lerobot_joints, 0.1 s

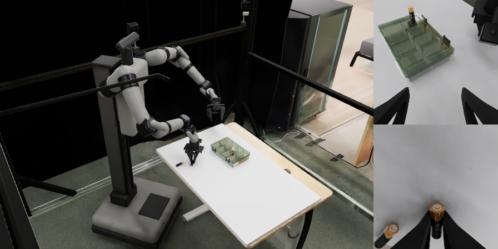R joints -38 19 -80 -95 -34 70 -67, 364 -41 13, 0 -17 -99, 100 6 -1, 13. L joints -19 75 -45 -94 42 -22 -46, 415 245 126, 33 -81 -48, -92 -38 1, 59. Camera 839 -1451 1282, -28 78 -56, 94 34 0
{"right_j1.pos": -37.7, "right_j2.pos": 19.1, "right_j3.pos": -80.0, "right_j4.pos": -94.9, "right_j5.pos": -34.1, "right_j6.pos": 70.5, "right_j7.pos": -66.6, "right_grip.pos": 14, "left_j1.pos": -18.9, "left_j2.pos": 75.4, "left_j3.pos": -44.8, "left_j4.pos": -94.0, "left_j5.pos": 42.3, "left_j6.pos": -22.1, "left_j7.pos": -46.3, "left_grip.pos": 66}

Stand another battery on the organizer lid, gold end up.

{"right_j1.pos": -39.4, "right_j2.pos": 19.9, "right_j3.pos": -80.3, "right_j4.pos": -97.3, "right_j5.pos": -33.7, "right_j6.pos": 71.6, "right_j7.pos": -67.8, "right_grip.pos": 0, "left_j1.pos": -18.9, "left_j2.pos": 75.4, "left_j3.pos": -44.8, "left_j4.pos": -94.0, "left_j5.pos": 42.3, "left_j6.pos": -22.1, "left_j7.pos": -46.3, "left_grip.pos": 67}
